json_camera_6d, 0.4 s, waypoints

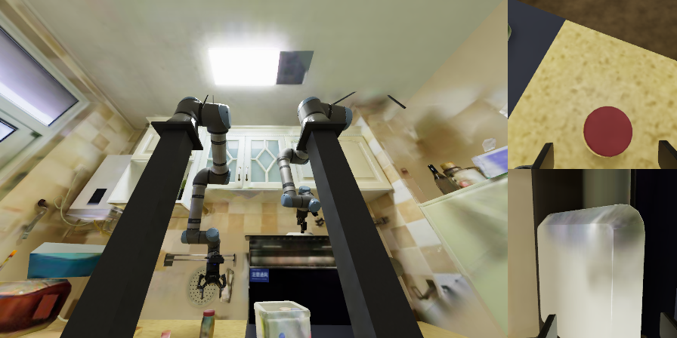R 335 432 1049, 0 96 28, 0 28 -96, 87. L -214 653 734, 17 54 -82, -91 -23 -35, 88. Camera 305, 0 -83 55
{"right": {"position": [0.335, 0.432, 1.049], "rotation": [1.000, 0.000, -0.001, -0.001, 0.280, -0.960], "gripper": 0.087}, "left": {"position": [-0.214, 0.653, 0.734], "rotation": [0.379, -0.806, -0.454, -0.909, -0.232, -0.346], "gripper": 0.088}}

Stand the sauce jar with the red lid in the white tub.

{"right": {"position": [0.335, 0.432, 1.049], "rotation": [1.000, 0.000, -0.001, -0.001, 0.280, -0.960], "gripper": 0.088}, "left": {"position": [-0.221, 0.653, 0.731], "rotation": [0.368, -0.812, -0.453, -0.914, -0.228, -0.334], "gripper": 0.088}}
